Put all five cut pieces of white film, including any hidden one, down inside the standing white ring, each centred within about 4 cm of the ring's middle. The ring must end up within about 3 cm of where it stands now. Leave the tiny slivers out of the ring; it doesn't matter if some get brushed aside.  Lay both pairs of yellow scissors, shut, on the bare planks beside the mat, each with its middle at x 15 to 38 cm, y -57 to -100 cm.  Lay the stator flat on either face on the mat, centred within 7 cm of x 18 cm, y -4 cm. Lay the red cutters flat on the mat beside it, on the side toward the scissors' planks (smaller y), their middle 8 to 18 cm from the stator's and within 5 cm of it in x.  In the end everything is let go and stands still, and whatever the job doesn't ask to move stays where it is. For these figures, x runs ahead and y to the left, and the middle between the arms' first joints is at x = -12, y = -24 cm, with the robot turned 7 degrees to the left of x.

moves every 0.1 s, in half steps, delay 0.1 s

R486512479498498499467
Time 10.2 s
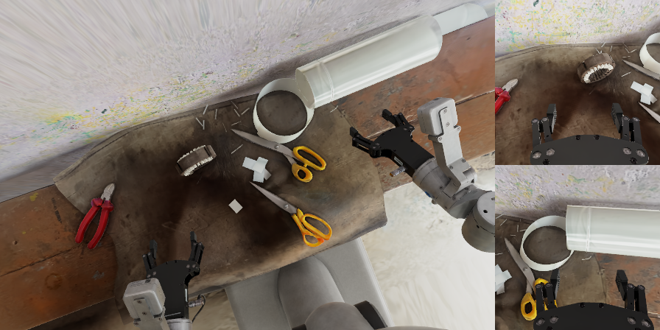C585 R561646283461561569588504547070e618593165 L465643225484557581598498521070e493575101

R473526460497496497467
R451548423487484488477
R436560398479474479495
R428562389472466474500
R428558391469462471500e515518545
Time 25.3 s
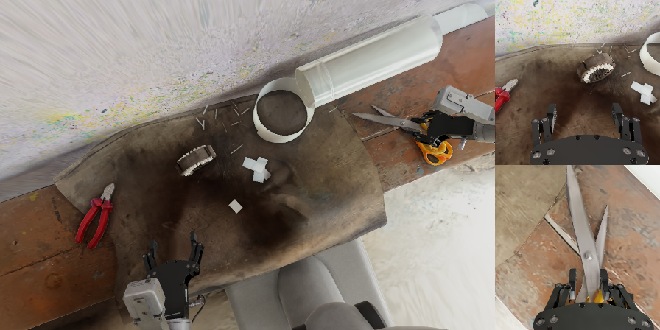C585 R605681289453586519540501592029e648580211 L465643225484557581598498521070e493575101

R582526560
R558526550501500498490
R533526534
R521522526
R508520515
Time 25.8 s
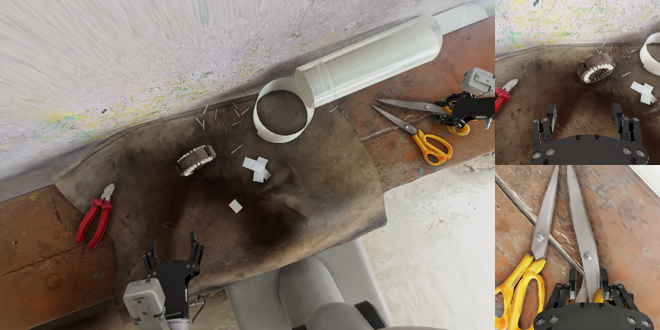C585 R623688300454587519538500593029e641583224 L465643225484557581598498521070e493575101

R503520509
R498510506501500503514
R497502503501500503514
R499502497500500500512
hold
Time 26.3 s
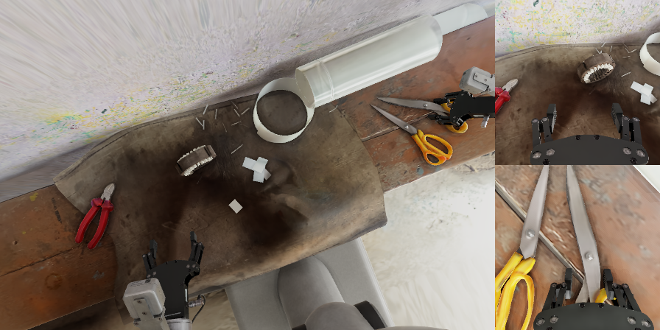C585 R623691301453586519538500593040e637584228 L465643225484557581598498521070e493575101

hold
hold
hold
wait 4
R507478498 L512518508499504502466
R512454495 L523536514499508504466
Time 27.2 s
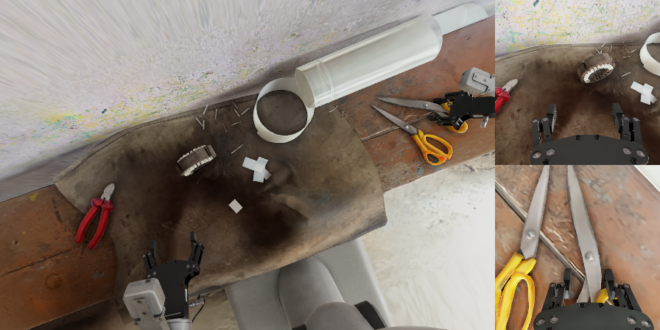C585 R623690301453586519538500593041e638583227 L465643226484557581598498520065e491575101

R524432491 L530544518494534511477
R526420485 L531544520490558518494
R530414484 L524538518490568524500
R528416484 L522534517490568524500
R523438486 L520532517490568524500
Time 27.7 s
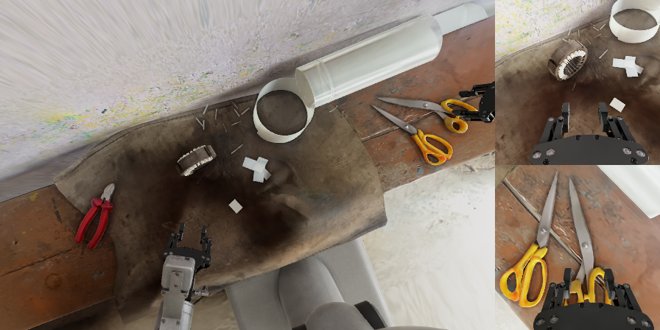C585 R628671300453586520539500592041e651574219 L473654229510562578597511479037e473580106

R518456489 L518530516490566524500
R509480492 L516528516490566524500
R503494497 L515526518490568524500
L511526518490568524500
L510524520493566523500
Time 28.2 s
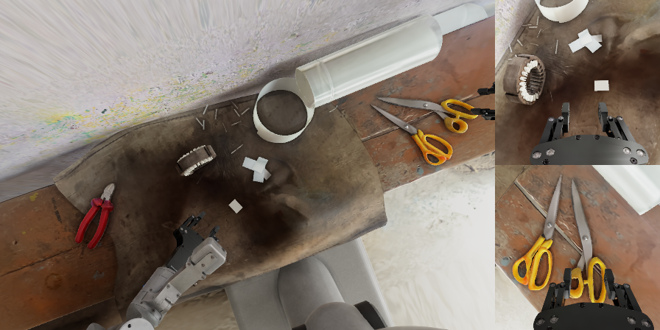C585 R631663298454586519538500593041e656567216 L479662231538574555563523426037e449583122

L510524522493566523500
L512524523493566523500
L511522525493566523500
L515522524493564523500
L517524524493564523500
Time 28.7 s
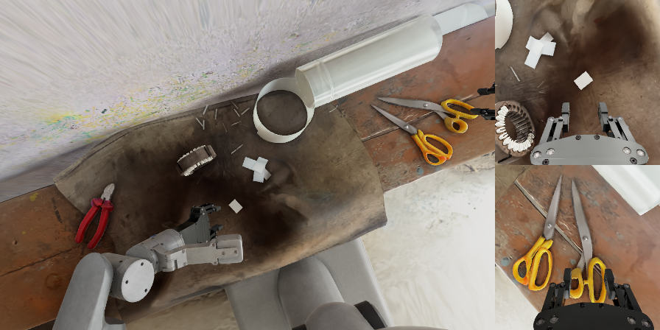C585 R631663298454586519538500593041e656567216 L483670233545587520503521402037e440588146

L520526523491566520500
L519528525491566520500e505506621
L521530526491566522500e511496623
L514534521493562523500
L519534521494556519500
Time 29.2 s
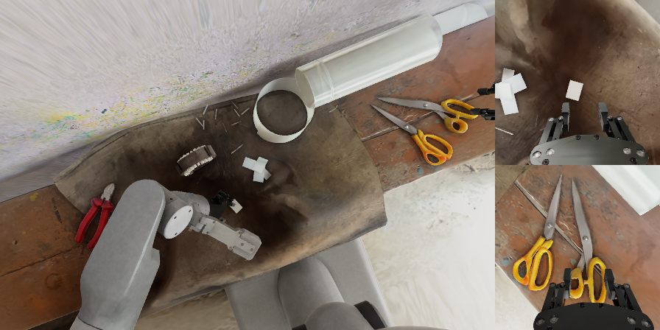C585 R631663298454586519538500593041e656567216 L488678236529595488444507417037e442591173

L517534514494536511500
L517530512498516506500e511486552
L507518504e495484530
L495504503
hold
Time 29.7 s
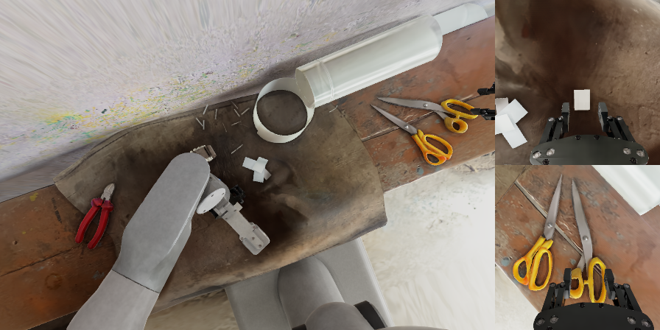C585 R631663298454586519538500593041e656567216 L491685239518596480427500432037e447590187

hold
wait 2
L501504498
L504508495
L506510494
L506508494e489486513
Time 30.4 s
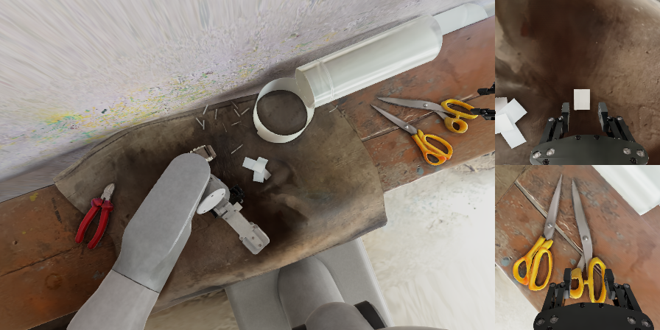C585 R631663298454586519538500593041e656567216 L491686238518596480427500432037e447590187

L506508494500498500500e486482517
L496508499
L503508497
L506506495
L503508497e496490513
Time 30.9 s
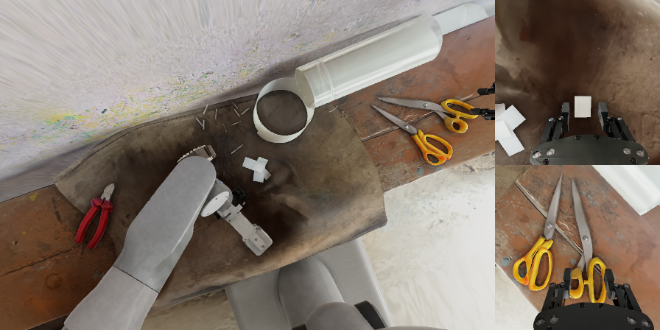C585 R631663298454586519538500593041e656567216 L492688237518596480428500431037e446588189

L503512499e496488518
L495508503
L500506500
L502506501
L502508501
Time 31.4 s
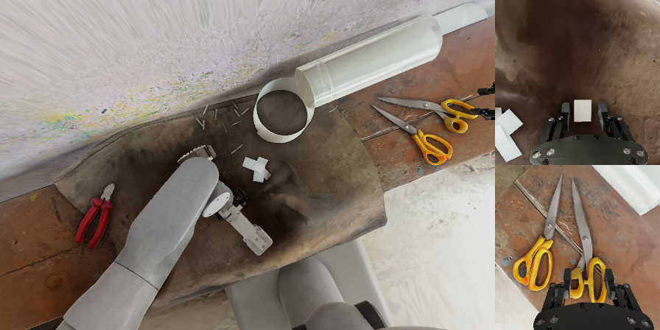C585 R631663298454586519538500593041e656567216 L492690237518596480428500431037e446587191

L503508499e500492513
L503508497e498490514
L500500500
hold
hold
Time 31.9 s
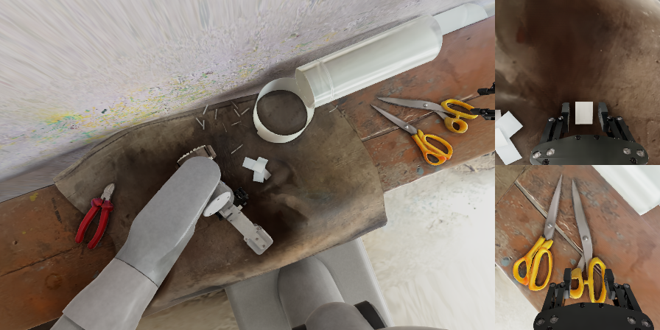C585 R631663298454586519538500593041e656567216 L493691237519596480428500431037e446586193

hold
L500502500
hold
L500506500500500500483
L501508498500500500483
L501504498500500500489
hold
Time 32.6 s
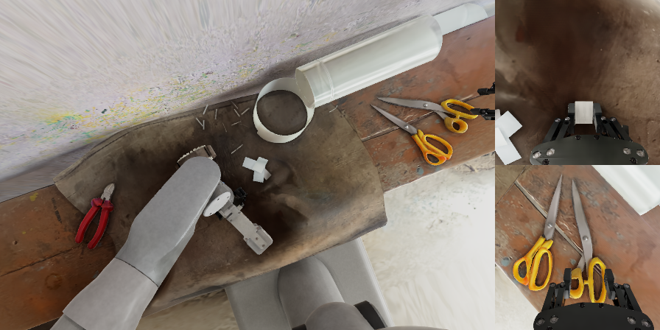C585 R631663298454586519538500593041e656567216 L493691237518596480428500431022e445585193

L508472513
L517444531
L513456531e493478523
L505482516e495484515
hold
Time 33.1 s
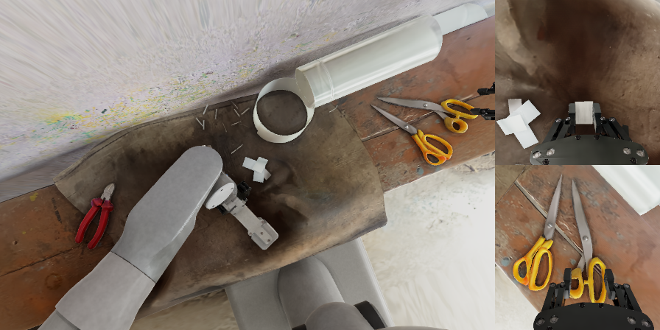C585 R631663298454586519538500593041e656567216 L495685241519596480428500431021e445583195

hold
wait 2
L507488511499492496500
L512476523500484494500
L520468548504466489500
L530468564503450484500
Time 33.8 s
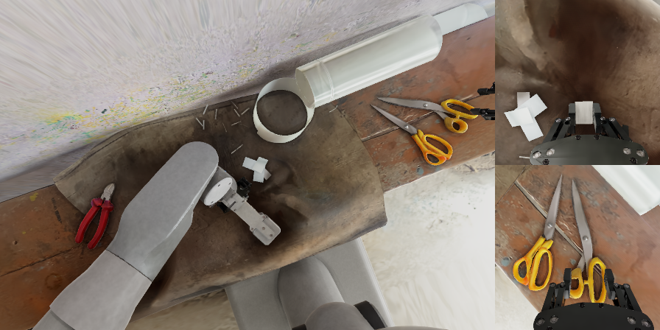C585 R631663298454586519538500593041e656567216 L497682244524596482434502425021e444582196

L532476565502446482500e498500499
L531484560502446480500e499504496
L525486558504446482500
L524490556502444482500
L526492550502446482500
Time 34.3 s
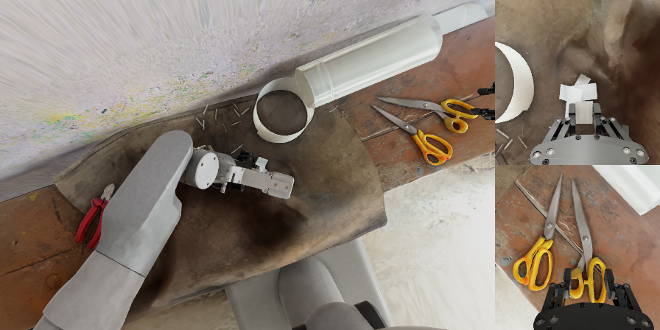C585 R631663298454586519538500593041e656567216 L504676260544590502480512403021e444584194

L526494550502446482500
L530496550502446480500
L533496548502446480500
L533500548500446479500
L533500548501446477500
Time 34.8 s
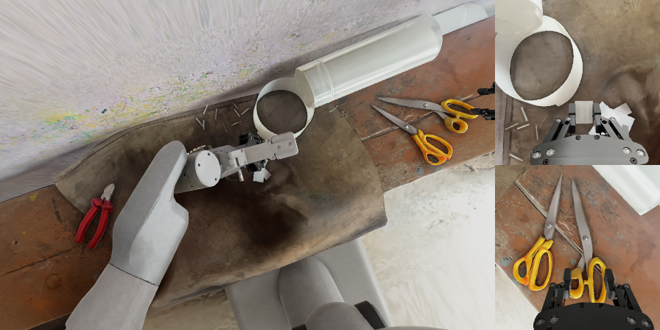C585 R631663298454586519538500593041e656567216 L510674275550582529532513406021e449591188

L532506550502446480500
L532510550502446480500
L536514551500448479500
L534520551500450481500
L532526544499458483500
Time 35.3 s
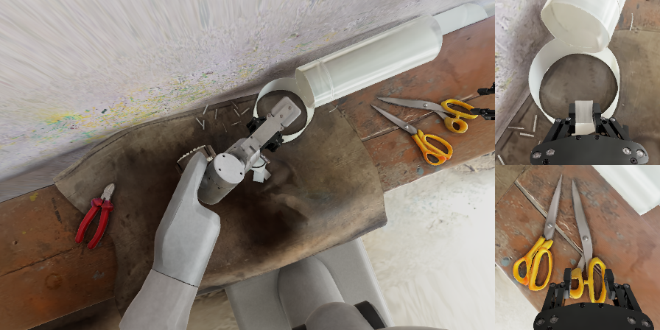C585 R631663298454586519538500593041e656567216 L517676290543572555574506433021e463599184

Re499500502 L521518519499480489500e544510506
L517520520501482492500
Re499500502 L507514519501486496500e524500512
Re499500502 L511506504499494497500e503496511
L503516509501496498500
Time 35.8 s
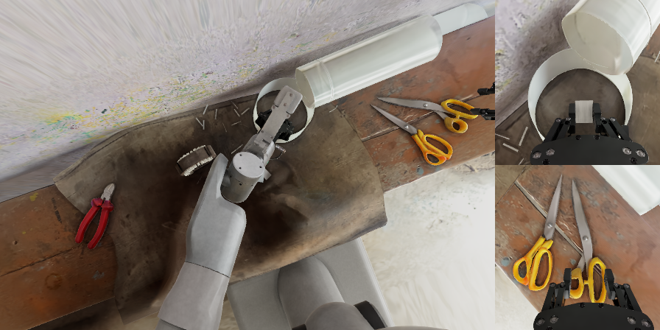C585 R631663298454586519538500593041e656567216 L522680296537569562586500449021e474602186

Re499500502 L501516509e505494516
Re499500502 L504508501e496494511
L505514510500496500500
Re499500502 L501516509e507494517
L507514504
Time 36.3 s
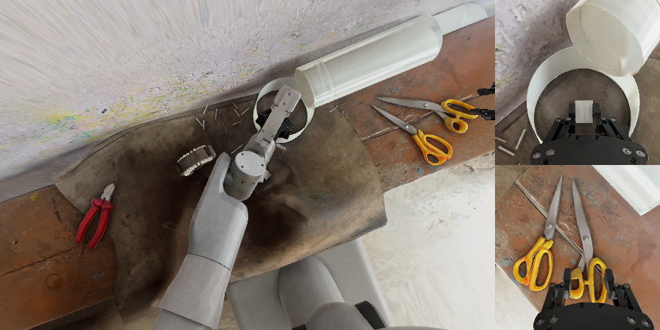C585 R631663298453586519538500593041e656567216 L522684297536569563588499452021e474600190

Re499500502 L499508502e498494512
L501514503
L499510504502500501509
L502504501500500500509
L503500499500502500506
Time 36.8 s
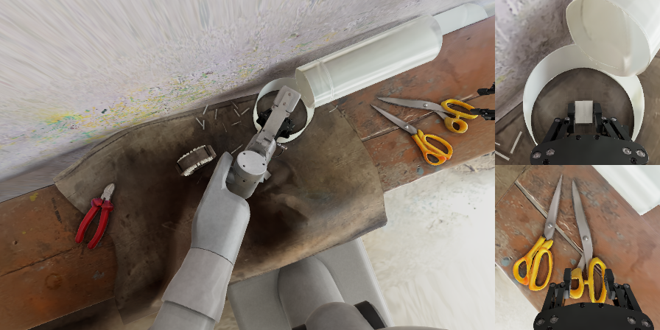C585 R631663298454586519538500593041e656567216 L522686298535568564588500452026e475599192

hold
hold
hold
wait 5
L494482487500500500511
L488464477498500499511
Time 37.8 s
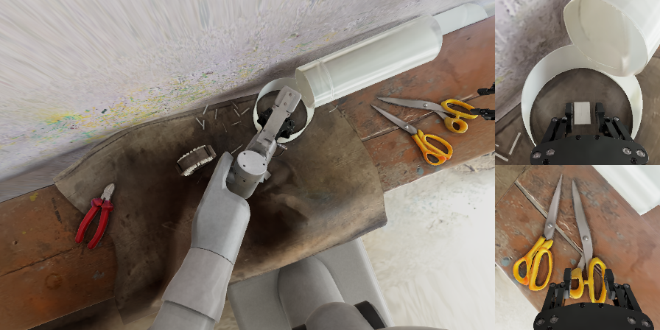C585 R631663298454586519538500593041e656567216 L522686297536568564587500451031e474599191

L471454440491498503507
L460448409484498510500
L454468389479500512500
L453486384477500512500
L458516396480498510500
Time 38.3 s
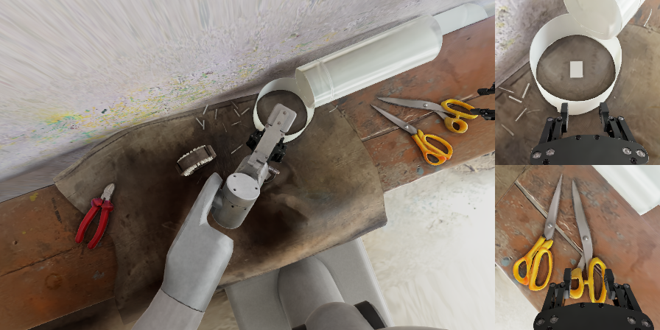C585 R631663298454586519538500593041e656567216 L514676278530579554587500451039e460601176

L466536409483498507500
L482542444488498505500
L494538479
L503522497
L503508497
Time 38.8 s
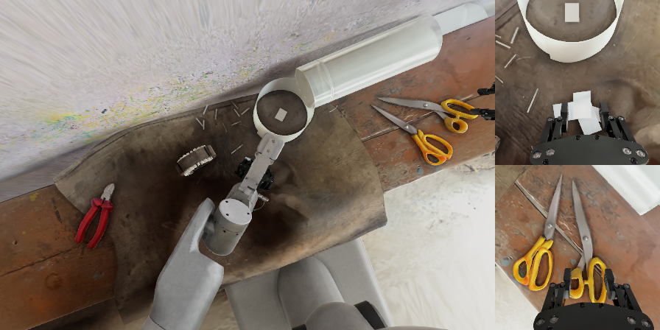C585 R631663298454586519538500593041e656567216 L508684263525585546588500453039e456600168

hold
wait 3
L505502504
L506506508
L505508510
L502504507
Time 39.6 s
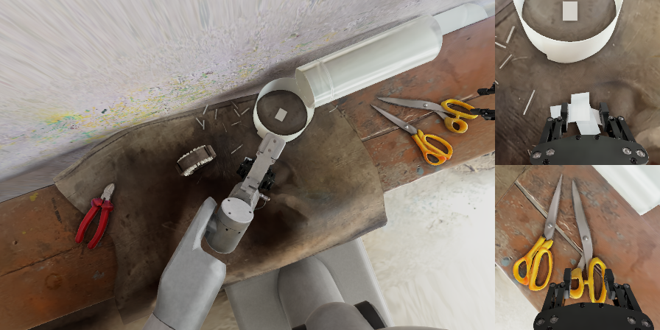C585 R631663298454586519538500593041e656567216 L509685264525585546588499453039e457601169

L502504507
L501506509
L503508509
L504506508
L504506508
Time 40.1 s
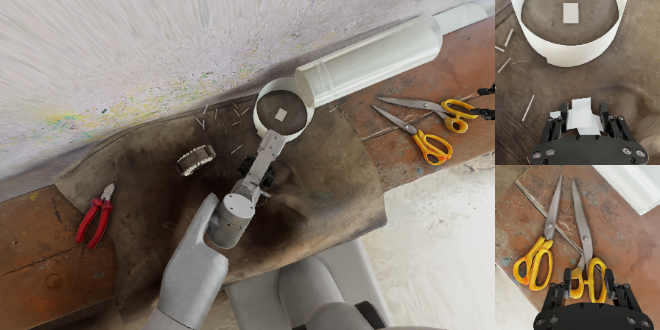C585 R631663298454586519538500593041e656567216 L509687266525585546588499453039e458601170

L503506509
L503506509
L502504507
L501506504
L499510502
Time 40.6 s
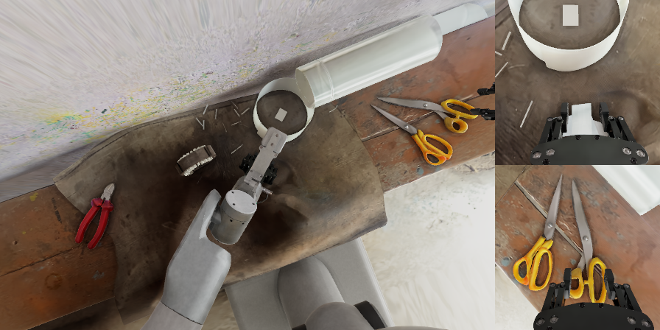C585 R631663298454586519538500593041e656567216 L510688267525585546588499453039e460601172

L500508500
L500506500
L499506502
L499506502
L499506502
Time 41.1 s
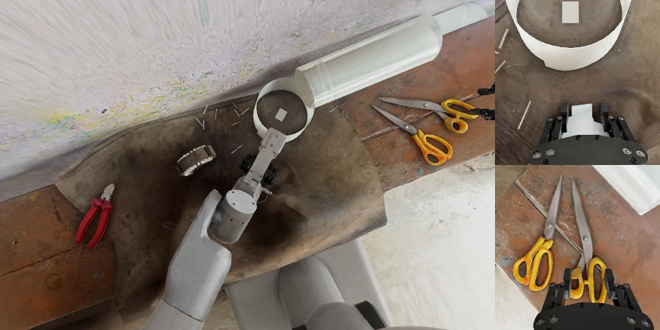C585 R631663298454586519538500593041e656567216 L510690267525585546588499453039e460601173

L502508501
L500508500
L500500500
L500500500500500500500
hold
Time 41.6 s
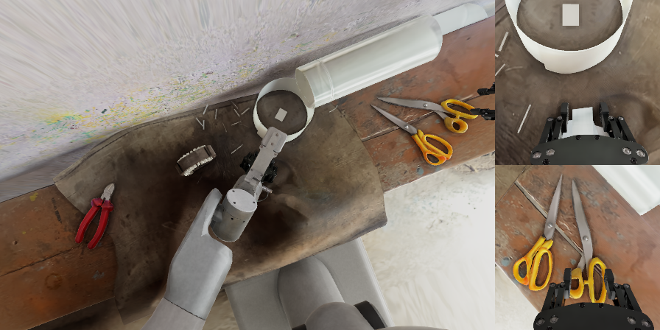C585 R631663298454586519538500593041e656567216 L511691268526585547588499453039e461602173

hold
hold
L499504497
L498506499500500500484
L500506500500500500484
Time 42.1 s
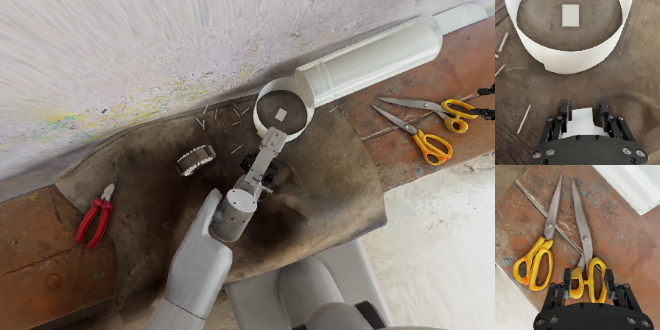C585 R631663298454586519538500593041e656567216 L511691268526584547588499453037e461602173

L501506498498500499489
L503504497
L511476518
L520448542
L518452543
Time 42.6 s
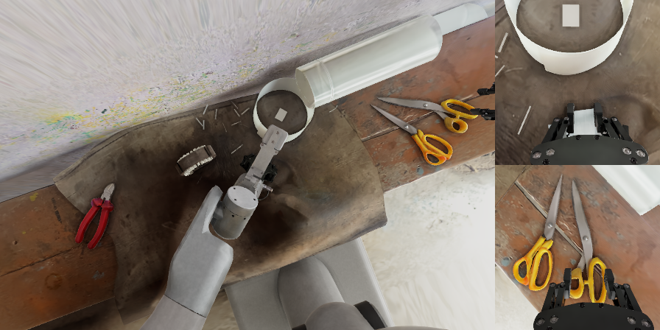C585 R631663298454586519538500593041e656567216 L511689270526585545588499452025e461601175

L507476523
L499498504
hold
hold
L499496502
L499498502
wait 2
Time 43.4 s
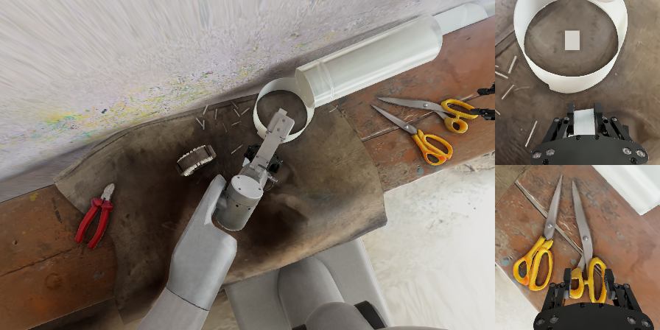C585 R631663298454586519538500593041e656567216 L513685274526585546588499452025e462601178

hold
L503486511503500499500
L506474521505500497500
L516464547512500495500
L527464567519502492500
L529474574520502490500
L526488571518502491500
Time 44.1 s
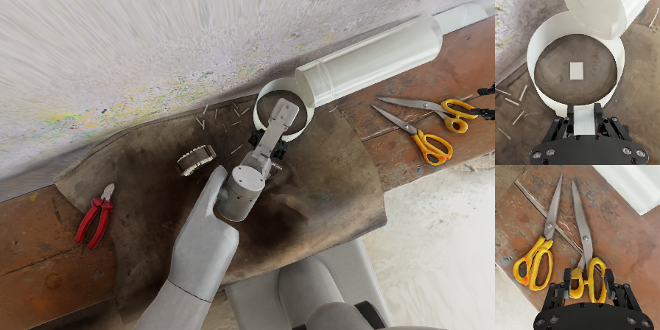C585 R631663298454586519538500593041e656567216 L517678284530578555588499452025e464601181

L523502560515502492500
L522512551512502495500
L516528536509500497500
L516534528508500496500
L509536511
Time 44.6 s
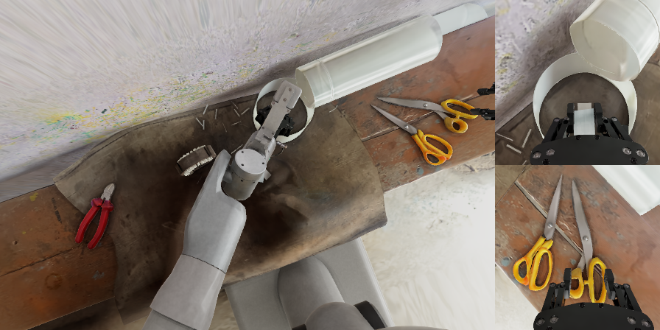C585 R631663298454586519538500593041e656567216 L521681298535568564588500452025e471600190

L505526504
L504514501499502502509
L504504499499502502509
L504498499500502500506
hold
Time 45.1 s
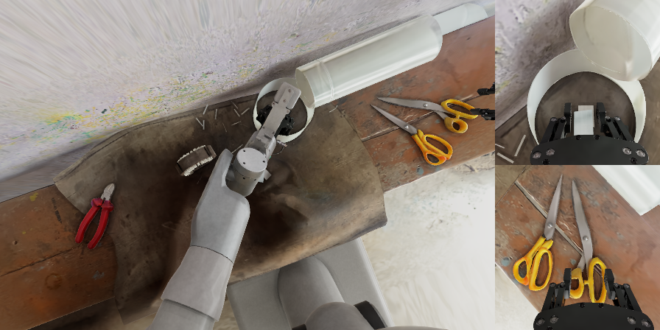C585 R631663298454586519538500593041e656567216 L522685299535568564588500452032e475599193

hold
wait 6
L492480485499498502508
L485458468497498501508
L470452423484484503506
L456456387472472508500
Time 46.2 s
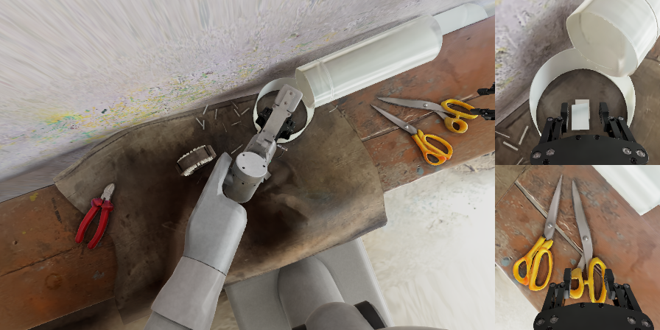C585 R631663298454586519538500593041e656567216 L520680294532571563589500454040e471600186

L461476366468468509500
L460496363463464509500
L467524372467468506500
L473540387473472506500
L484548426482484503500
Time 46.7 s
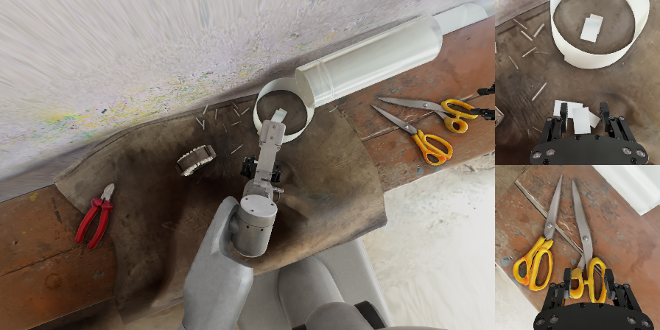C585 R631663298454586519538500593041e656567216 L508678263508589545598501481041e470605164

L500544466492494498500
L497526491
L497510495
hold
hold
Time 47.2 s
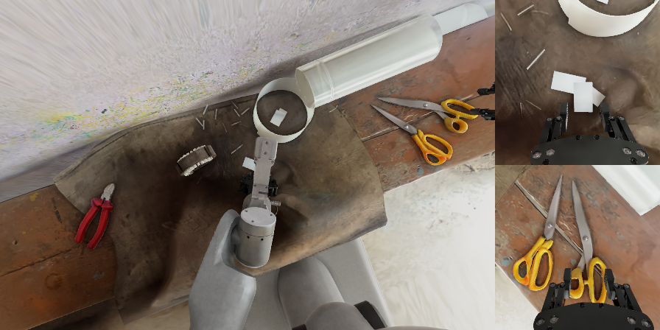C585 R631663298454586519538500593041e656567216 L507684256506591540599500486041e473606159

L501506503
L502510507
L503508509500498500500
L503506511
L501508511
L501506511
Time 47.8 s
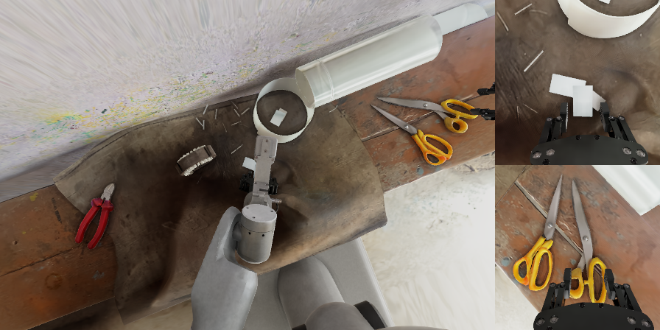C585 R631663298454586519538500593041e656567216 L507687257506591540599500487041e474606161

L503506509
L505508512500498500500
L503508511
L502508507e493498515
L499510504e489498513
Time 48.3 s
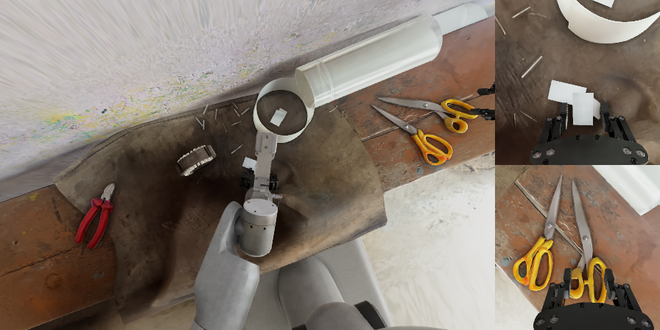C585 R631663298454586519538500593041e656567216 L508689259505591540599499488041e475606163

L495508503
L497506501
L502506501
L502506501
L502506501
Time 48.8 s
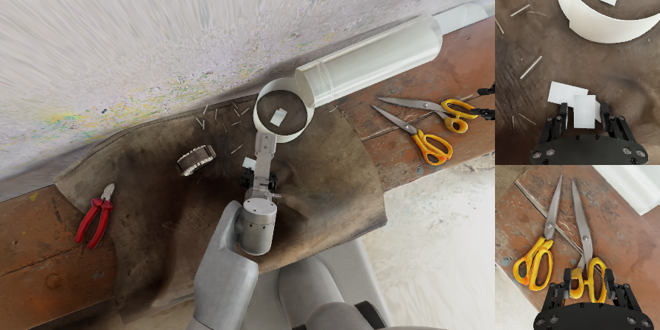C585 R631663298454586519538500593041e656567216 L507691260505591540599500488041e474606165

L500500500
L500500500
hold
hold
hold
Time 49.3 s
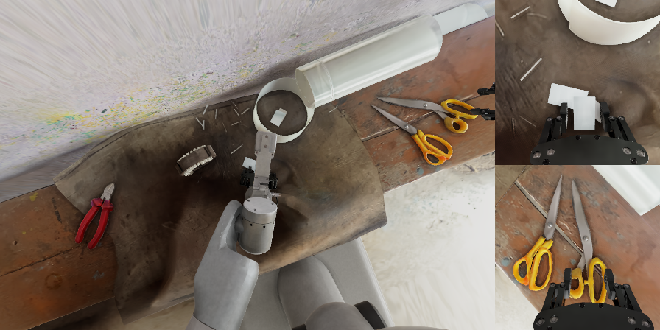C585 R631663298454586519538500593041e656567216 L507691260505591540599500488041e474606165

L500502500
L500504500500500500484
L500506500500500500484
L501506498500500500489
L503504497
L520476515
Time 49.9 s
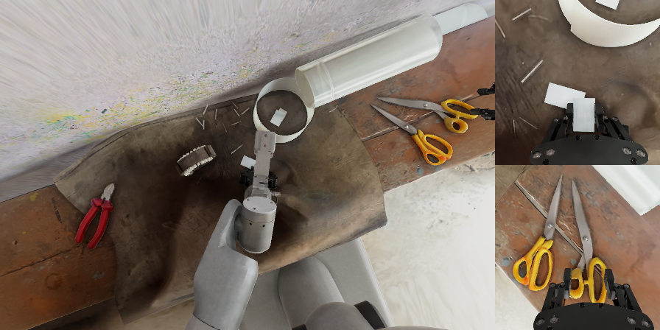C585 R631663298454586519538500593041e656567216 L507691261505591541599500488026e474606166

L537448535
L529454534
L509480518
L497498501
hold
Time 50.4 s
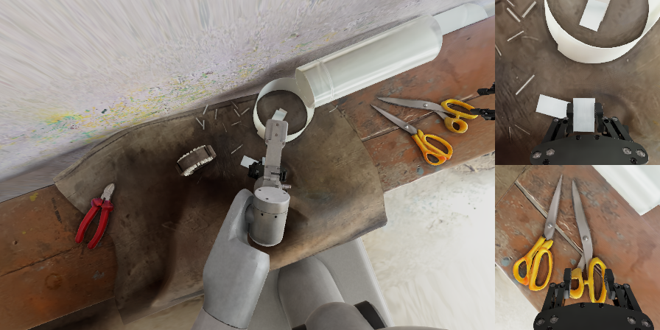C585 R631663298454586519538500593041e656567216 L512685265505591540599500488026e477606169

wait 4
L503486511503502499500
L506472521507506498500
L514462549516516495500
L522462568523524493500
L518470583527526494500
L519482584529528495500
